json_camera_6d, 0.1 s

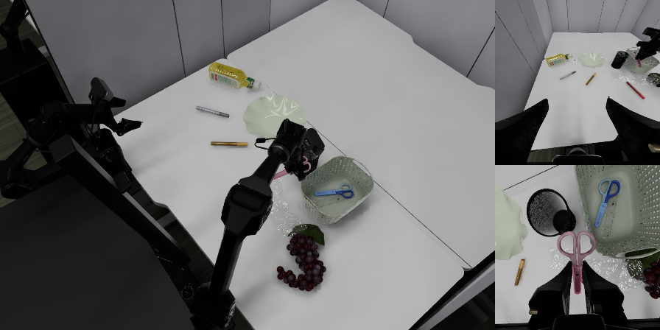R 135 9 1344, 10 41 91, 40 82 -42, 17. L -356 -155 1319, 71 -9 70, 56 67 -49, 100. Camera 1259, 0 -56 -83
{"right": {"position": [0.135, 0.009, 1.344], "rotation": [0.911, -0.402, 0.086, 0.400, 0.817, -0.415], "gripper": 0.017}, "left": {"position": [-0.356, -0.155, 1.319], "rotation": [0.423, -0.739, -0.524, 0.565, 0.667, -0.486], "gripper": 0.100}}

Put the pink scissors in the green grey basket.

{"right": {"position": [0.170, 0.008, 1.332], "rotation": [0.938, -0.347, 0.015, 0.322, 0.853, -0.410], "gripper": 0.000}, "left": {"position": [-0.356, -0.155, 1.319], "rotation": [0.423, -0.739, -0.524, 0.564, 0.667, -0.486], "gripper": 0.100}}
